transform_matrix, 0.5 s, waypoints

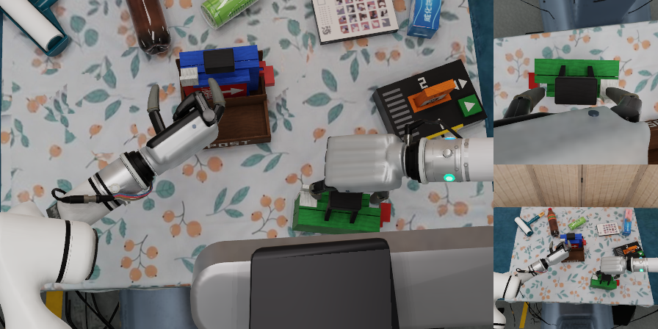R 320 -169 179, -34 4 -94, 15 99 -1, 75, tips -8 58 130, -8 150 137, -14 92 79, -32 91 75, -51 96 71. L 500 65 218, 97 4 -25, 4 -100 2, 76, tips -4 51 136, -3 144 145, 8 87 85, 26 89 81, 44 95 78. Camera 203 -7 1102, 19 -1 -98, -8 -100 0
right matrix: -0.928 0.153 -0.340 0.320 0.147 0.988 0.044 -0.169 0.343 -0.009 -0.939 0.179; gripper: 0.075; thumb: -0.008 0.058 0.130; index: -0.008 0.150 0.137; middle: -0.014 0.092 0.079; ring: -0.032 0.091 0.075; little: -0.051 0.096 0.071
left matrix: 0.246 0.043 0.968 0.500 0.031 -0.999 0.036 0.065 0.969 0.021 -0.247 0.218; gripper: 0.076; thumb: -0.004 0.051 0.136; index: -0.003 0.144 0.145; middle: 0.008 0.087 0.085; ring: 0.026 0.089 0.081; little: 0.044 0.095 0.078

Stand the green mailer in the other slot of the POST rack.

right matrix: -0.978 0.180 -0.109 0.317 0.181 0.984 0.008 -0.169 0.109 -0.012 -0.994 0.183; gripper: 0.082; index: -0.008 0.149 0.137
left matrix: 0.407 0.083 0.910 0.499 0.048 -0.996 0.069 0.142 0.912 0.016 -0.409 0.225; gripper: 0.082; thumb: -0.004 0.052 0.136
